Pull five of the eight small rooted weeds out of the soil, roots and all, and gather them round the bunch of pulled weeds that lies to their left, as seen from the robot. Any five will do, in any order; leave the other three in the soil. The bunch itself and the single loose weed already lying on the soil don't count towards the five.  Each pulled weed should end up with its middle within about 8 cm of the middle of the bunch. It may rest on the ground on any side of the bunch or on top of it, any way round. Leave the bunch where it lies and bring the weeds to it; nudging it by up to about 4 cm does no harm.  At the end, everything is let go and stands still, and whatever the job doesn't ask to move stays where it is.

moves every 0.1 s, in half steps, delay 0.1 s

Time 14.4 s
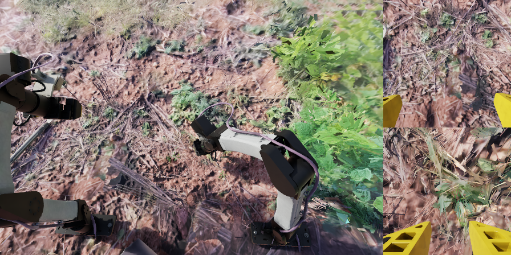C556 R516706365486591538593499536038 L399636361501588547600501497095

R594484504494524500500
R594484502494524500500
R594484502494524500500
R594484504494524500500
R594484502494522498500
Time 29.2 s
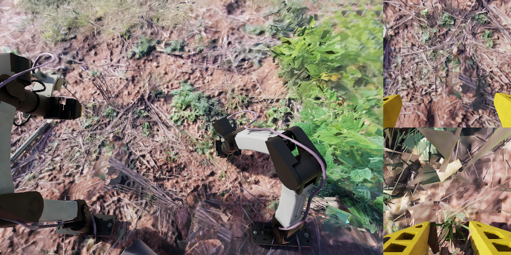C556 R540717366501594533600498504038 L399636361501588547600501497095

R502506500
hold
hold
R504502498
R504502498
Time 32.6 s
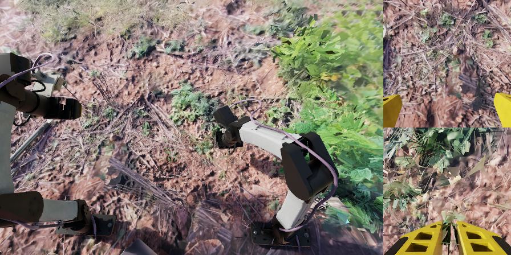C556 R536700367497594535600500507013 L399636361501588547600501497095

R440476473502480498490
R438480483506484500490
R428484487508484502490
R412488487510482502490
R426492489510486502490
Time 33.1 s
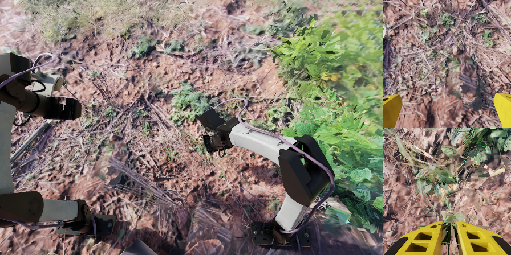C556 R523697361492594534598500521013 L399636361501588547600501497095

R428490493510488502490
R426488497512488504490
R410486498514484504490
R424486493512486504490
R424486493512486504490
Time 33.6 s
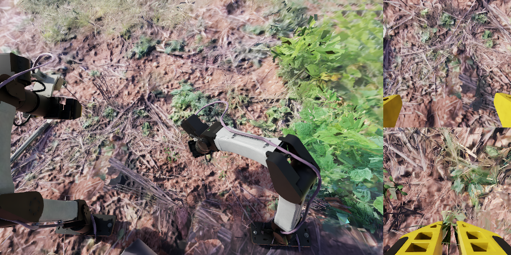C556 R508697357488593534595500532013 L399636361501588547600501497095

R420486495514486504490
R406486494514484506490
R424488493512486504490
R424488493512486506490
R420486493514486506490
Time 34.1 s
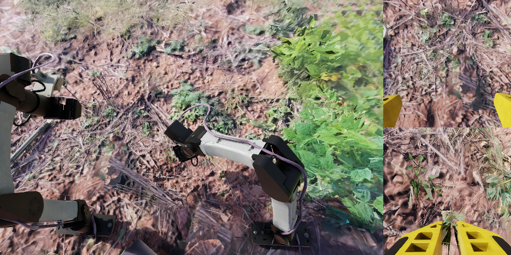C556 R495697354483592535591500542013 L399636361501588547600501497095

R404486490514482506490
R420486489514486506490
R424500491514484504490
R426512493514484504490
R414520493514480504490
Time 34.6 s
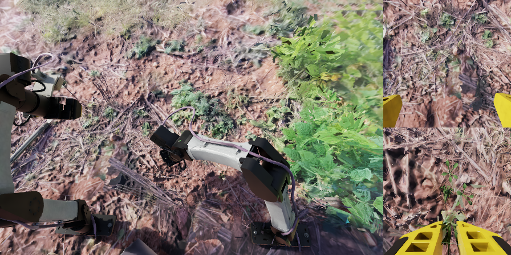C556 R481698351479591536587500550013 L399636361501588547600501497095

R430510493512484506490
R450516497512486506490
R468518505512490508490
R472528506512492508490
R480538502510492504490
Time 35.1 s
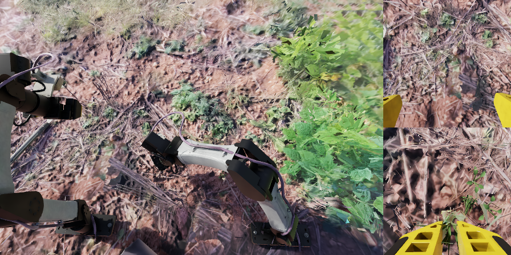C556 R473703350475590537583500556013 L399636361501588547600501497095

R484538500508492502490
R484528500508494502490
R484520500508496504490
R484518500508496504490
R486520498508496504490
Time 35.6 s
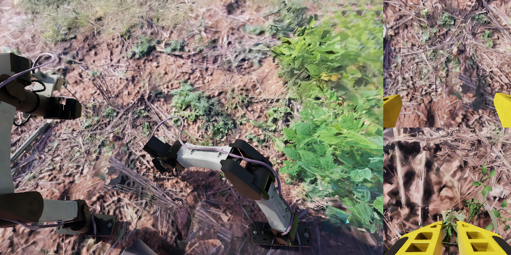C556 R473710350474589537582500558013 L399636361501588547600501497095

R488522498506496502490
R488520498506496502490
R488514498506496502490
R488508498506496502490
R488504496506496502490
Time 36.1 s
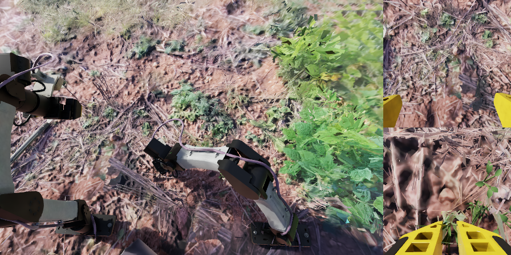C556 R472713350474589537582500558013 L399636361501588547600501497095

R488504496506496502490
R490504496506496502490
R490504496506496502490
R492504496
R494502498
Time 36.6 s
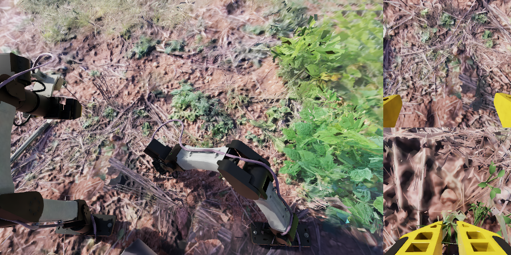C556 R472713350473588538581500559013 L399636361501588547600501497095

hold
hold
hold
hold
hold
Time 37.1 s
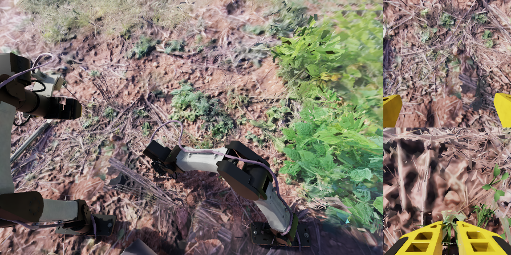C556 R471713350472587540580499559013 L399636361501588547600501497095

hold
R502500500498500498526
R500500500498500498526
R500500500498500498520
hold
R498494502
R496492502
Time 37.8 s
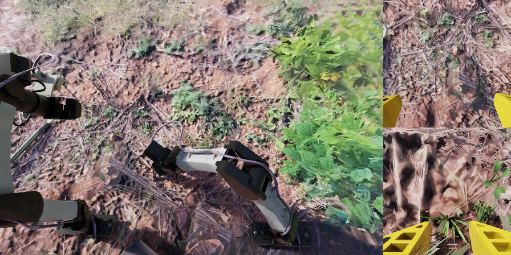C556 R472714349473588539580498559038 L399636361501588547600501497095

R494476502
R496462502
R520446498498508502500
R544434491496516502500
R572438487496524502500
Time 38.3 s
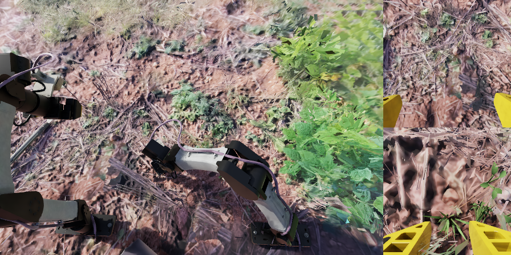C556 R472712349475589538581498559038 L399636361501588547600501497095

R588442483496528502500
R598460484496530502500
R604476488494532500500
R604482490494534500500
R602480490496534502500
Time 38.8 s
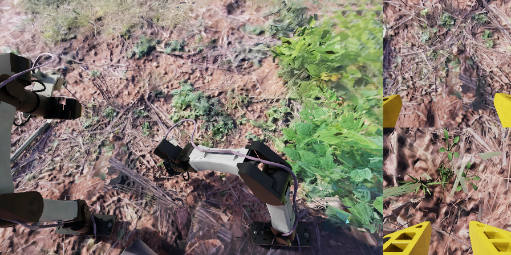C556 R488706345482591537588498547038 L399636361501588547600501497095

R600478488498534502500
R600478488498532502500
R598480488496532502500
R600484488496532502500
R602486484496532500500
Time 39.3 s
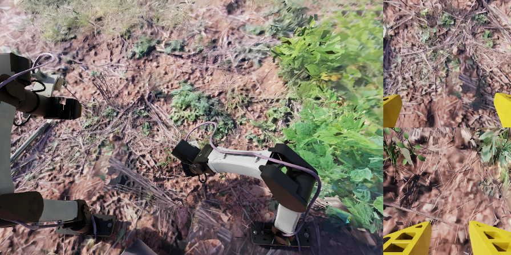C556 R506705342489593536595499531038 L399636361501588547600501497095

R602488482496532500500
R602492482496532500500
R602500482496532500500
R600504482494530498500
R570502485496522500500
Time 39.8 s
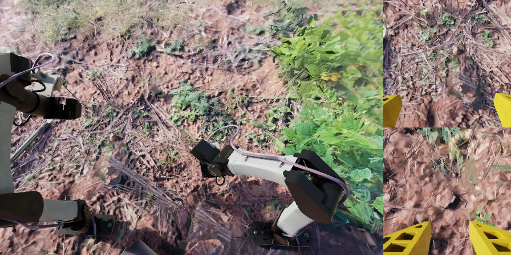C556 R524705339497594534599498513038 L399636361501588547600501497095

R550516489498516500500
R534528489500512502500
R532536491500510502500
R524530496502508504500
R514524502502506504500
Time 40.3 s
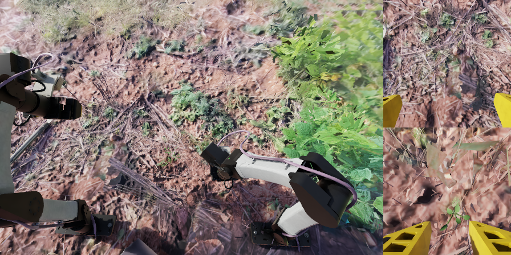C556 R533710337501595532600497506038 L399636361501588547600501497095

R508522502502506504500
R506524500
R508526498
R508526496
R508524498
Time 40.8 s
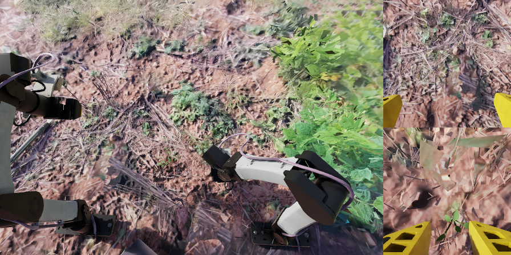C556 R533713337501595533600498505038 L399636361501588547600501497095

R508522496
R510516496
R510510496
R510508496
R510508496
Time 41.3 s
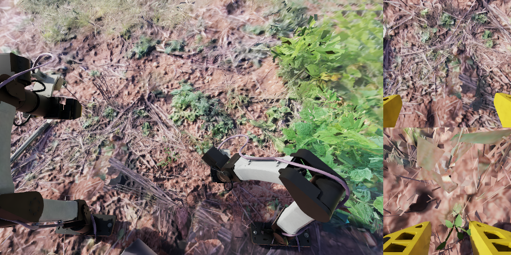C556 R533716337500594533600498505038 L399636361501588547600501497095

R512508494
R512508494
R512506494
R506502498
hold
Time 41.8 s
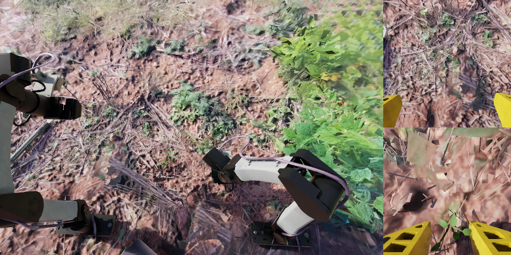C556 R534717337501595532600498503038 L399636361501588547600501497095

hold
hold
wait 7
R500496500502500500462
R500496500502500500462
R500498500500500500484
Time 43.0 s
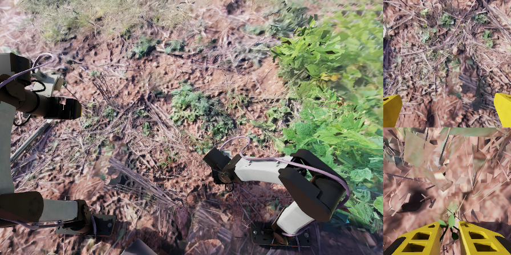C556 R534717337501595532600498503015 L399636361501588547600501497095

R500500500500500500488
R500500500500500500488
R500500500500500500488
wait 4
R500488500
R500476500
R500452500
R498432502
R480400504504488502490
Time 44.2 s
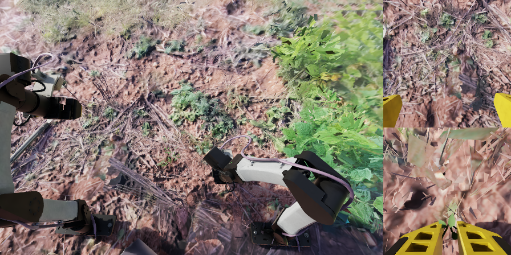C556 R534713337500594533600499503013 L399636361501588547600501497095

R466388505506478500490
R446414501504472498490
R430446499502470496490
R422476497500470494490
R418498499500472492490
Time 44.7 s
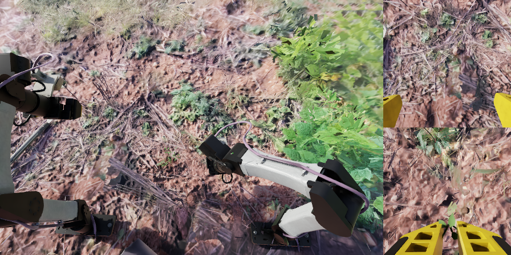C556 R525695340492592538599503513013 L399636361501588547600501497095

R412504503502472494490
R406504508506472496490
R402500512508472498490
R398498516510472500490
R396498518510474502490
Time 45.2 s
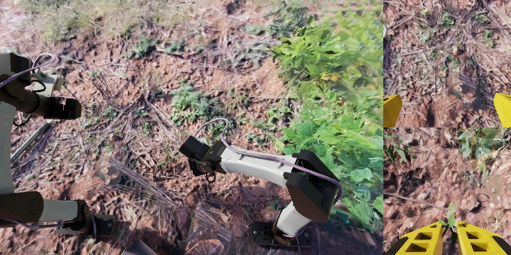C556 R509696340488592537596501529013 L399636361501588547600501497095

R394500518510474502490
R394500516510472502490
R394502516510472502490
R398514514510470502490
R398528512510470502490
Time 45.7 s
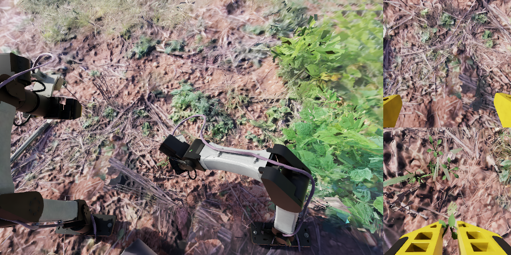C556 R490695343481590539590501543013 L399636361501588547600501497095

R406538508510470502490
R428550503508474502490
R450550501508478502490
R464548501506482504490
R472548498504484504490
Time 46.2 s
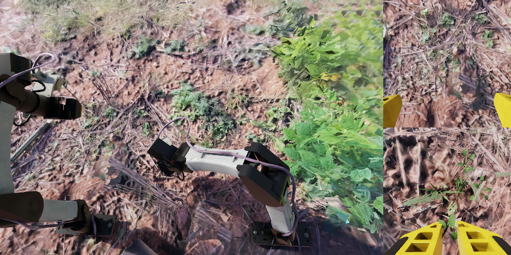C556 R479702345476588540584499554013 L399636361501588547600501497095

R478552494502488502490
R480548494500490500490
R482544494500492500490
R484540492498492500490
R486540492498494500490
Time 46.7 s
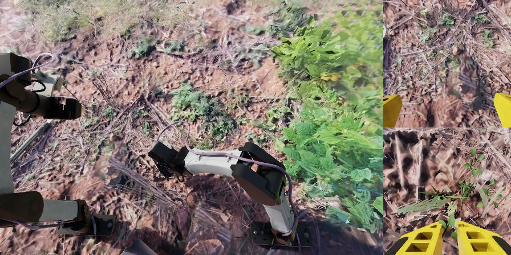C556 R478707345474587541582498557013 L399636361501588547600501497095

R488542490498494500490
R490542490498494498490
R490538490498494498490
R488530492498494498490
R490526490498494500490
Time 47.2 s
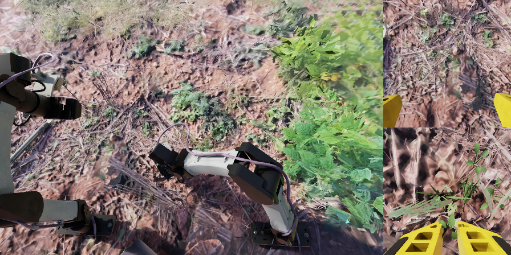C556 R478710345473587541582499557013 L399636361501588547600501497095

R490524490498494498490
R490524490498494498490
R490524490498494498490
R490520490498494498490
R492510492
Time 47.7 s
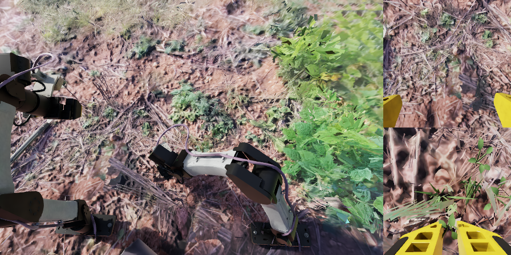C556 R477712345474588540582498558013 L399636361501588547600501497095

R494502496
R496498500
hold
hold
hold
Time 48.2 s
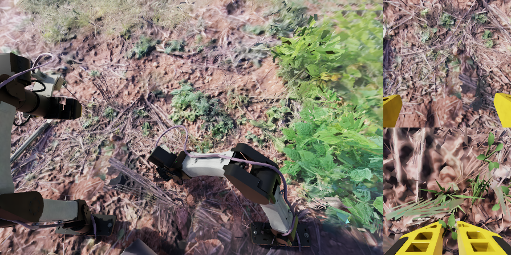C556 R476713344473588539580498559013 L399636361501588547600501497095

hold
R500498502500500500526
R500498502500500500526
R500498502500500500520
hold
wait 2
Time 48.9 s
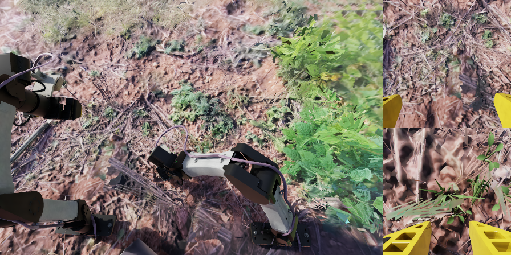C556 R476713344473588539580498559038 L399636361501588547600501497095

R500482502
R500466502
R518450514498512500500
R536434527496522500500
R561438541494532500500
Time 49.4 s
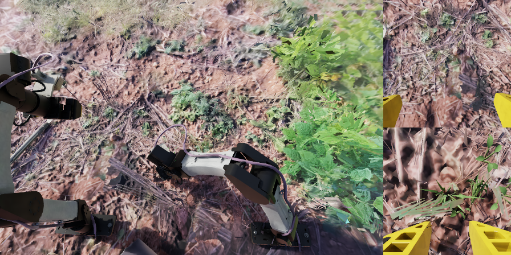C556 R477712344475589538581498559038 L399636361501588547600501497095

R577442555494538502500
R579454557494536502500
R581466553494536500500
R581474547492534500500
R575474541492532500500
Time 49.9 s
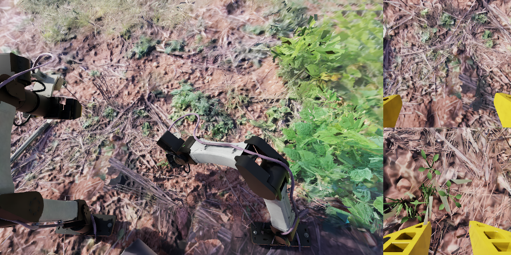C556 R489707354484591538591499542038 L399636361501588547600501497095

R579474543494534500500
R579472545494534500500
R573472541494532502500
R575476545494534502500
R575480547494534502500
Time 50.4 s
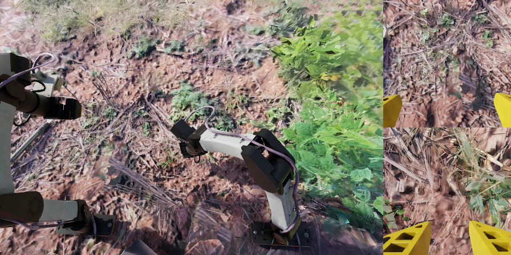C556 R504708363494593535597498523038 L399636361501588547600501497095

R567482543496532502500
R551504531496526502500
R534520517496520500500
R524532510496514500500
R520538508496512500500
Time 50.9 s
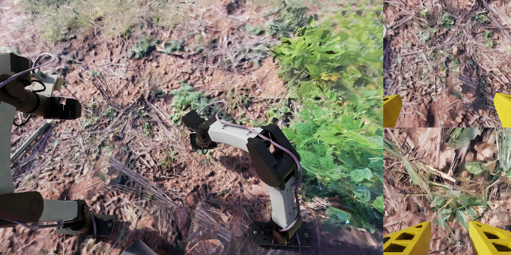C556 R513708370499594534600499508038 L399636361501588547600501497095

R518538506496510500500
R518534500498508498500
R514532498498506498500
R514530496498506498500
R514530496498506498500
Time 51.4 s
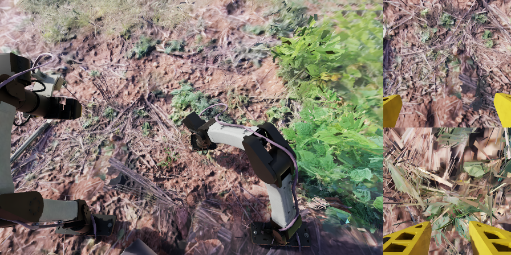C556 R514713371499594533600499506038 L399636361501588547600501497095

R516532496498506498500
R516530496498506498500
R514524496498506498500
R514518496498506498500
R514514496498506498500
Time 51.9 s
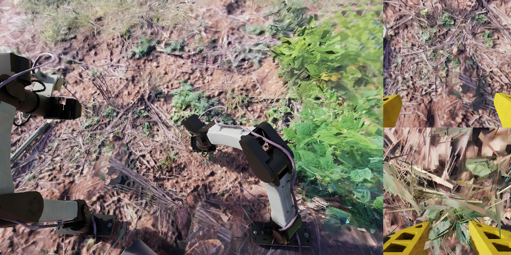C556 R514716371499594534600499505038 L399636361501588547600501497095

R516512494496506498500
R516512494496506496500
R516514494496504496500
R516512494496504496500
R514508496
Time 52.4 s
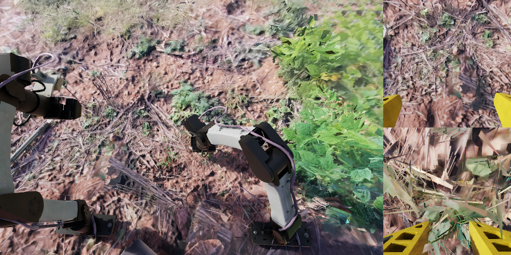C556 R514717371499594533600500504038 L399636361501588547600501497095

R510504498
R506500498
hold
hold
hold
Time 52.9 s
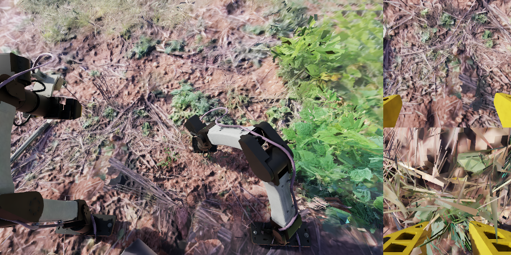C556 R515718370500595532600499503038 L399636361501588547600501497095

hold
hold
R500498502502500500462
R500498502502500500462
R498498502502500500483
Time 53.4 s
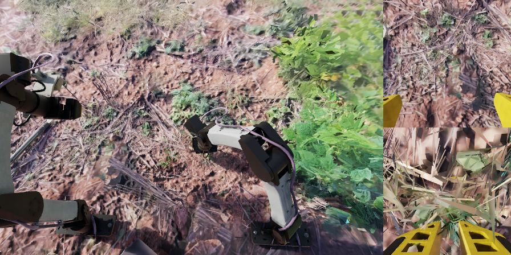C556 R516718370501595532600498503016 L399636361501588547600501497095

R498498502502500500486
R498498502502500500486
R498498502502500500486
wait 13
R500486502
R500474502
R500450502502494500490
R500426502504490502490
R486386494508476504490
R472354488510464506490
R446366475512460508490
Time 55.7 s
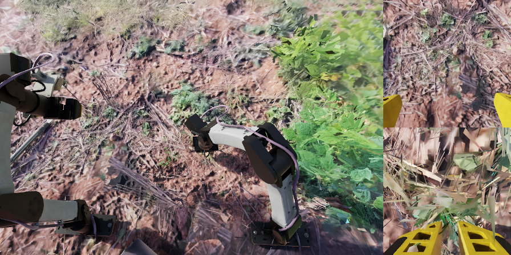C556 R516712370500594533600497507015 L399636361501588547600501497095

R425404461510460508490
R417448441504460504490
R417476435500462502490
R417478441502464504490
R415478445504466506490
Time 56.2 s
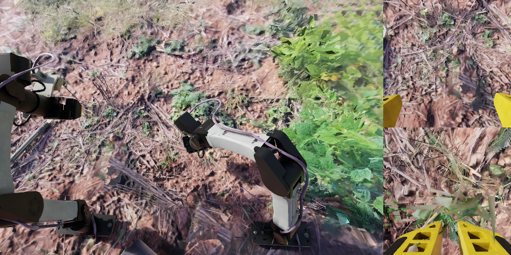C556 R504699363490591539596498529015 L399636361501588547600501497095

R435478465504474506490
R433490469504474508490
R429504469506472508490
R421516463506468508490
R435538465506466508490
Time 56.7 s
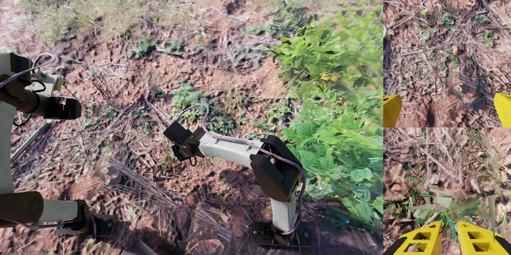C556 R493698356483590541590498543015 L399636361501588547600501497095

R460556477502470504490
R480560488500474504490
R478546492500476506490
R476534494498480508490
R476526494496484508490
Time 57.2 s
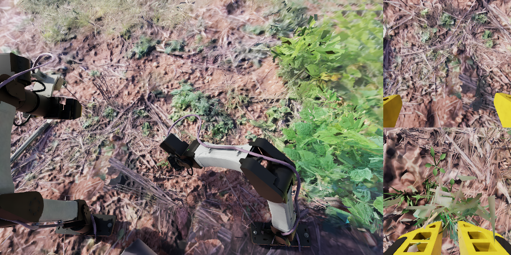C556 R488706352478588542583495555015 L399636361501588547600501497095

R478526494496488508490
R484530490494490506490
R488532490492492504490
R486530490492492504490
R486528490492492504490
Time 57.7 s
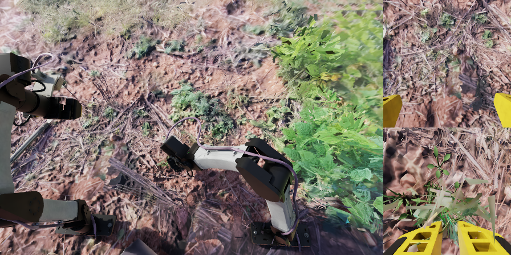C556 R487710353475587543582495557015 L399636361501588547600501497095

R488522488492492504490
R490516488492492504490
R490514488492492504490
R490512488490492504490
R490512486490492502490
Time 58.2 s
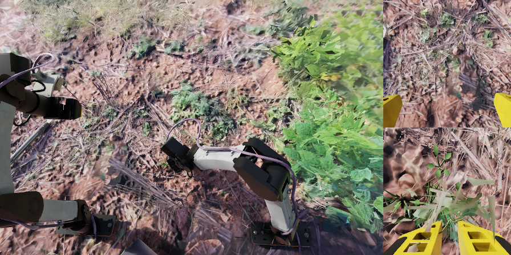C556 R486711353475586544582496557015 L399636361501588547600501497095

R490512486490492502490
R492510488492492502490
R494506492494494502490
R496502496
hold
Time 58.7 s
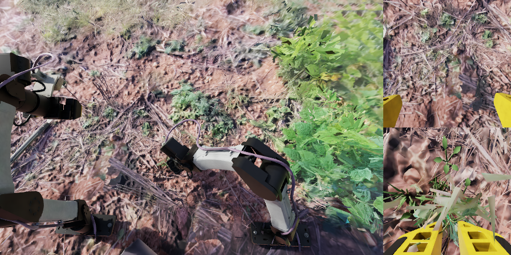C556 R485713351472588539580499560015 L399636361501588547600501497095

hold
hold
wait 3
R500498502502502500524
R500498502502502500524
R500498502500502500519
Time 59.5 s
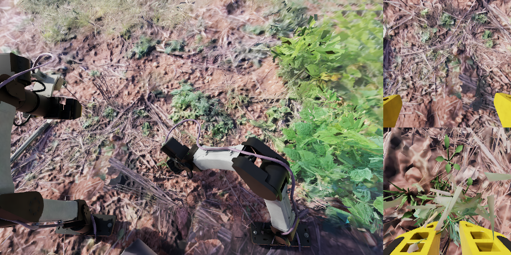C556 R485713351472588538580499560028 L399636361501588547600501497095

hold
hold
hold
R500482502
R500466502
R500436502
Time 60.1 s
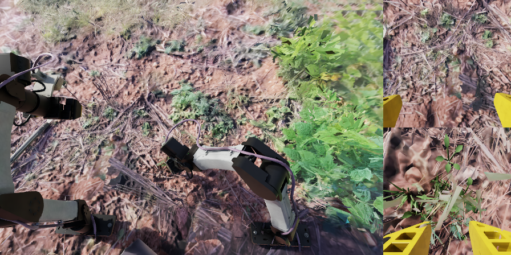C556 R485713351472588538580499560038 L399636361501588547600501497095

R500406500
R500384492
R500368484
R501372464
R505386448
